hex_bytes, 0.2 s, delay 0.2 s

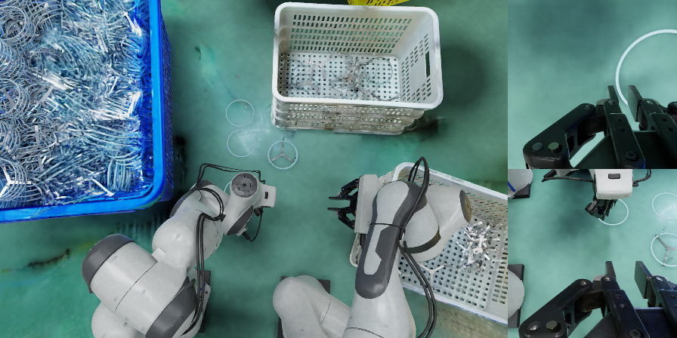R 200 1003 115, -64 76 10, 15 -1 99, 27. L -46 1267 151, 0 100 -1, -62 1 78, 18. Camera 1317, -2 98 21, 100 2 0

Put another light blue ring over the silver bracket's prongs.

800800800800800800B3980F8038498008017EACC3
